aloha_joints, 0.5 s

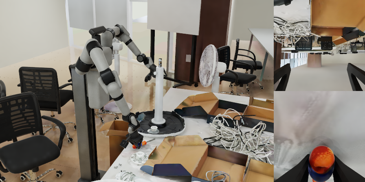R joints -58 30 -115 -67 -119 -7 8, 339 -185 14, 12 26 -96, -89 46 1, 33. L joints -82 93 -112 -102 -96 14 5, 352 416 309, 82 -7 -57, 8 100 0, 89. Camera 860 -1661 965, -31 89 -34, 94 33 0
[-1.423, 1.622, -1.962, -1.777, -1.680, 0.242, 0.079, 0.98, -1.019, 0.516, -2.013, -1.165, -2.084, -0.121, 0.145, 0.37]

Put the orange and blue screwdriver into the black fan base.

[-1.423, 1.622, -1.962, -1.777, -1.680, 0.242, 0.079, 1.00, -1.150, 0.566, -2.042, -1.307, -2.034, -0.174, 0.137, 0.00]
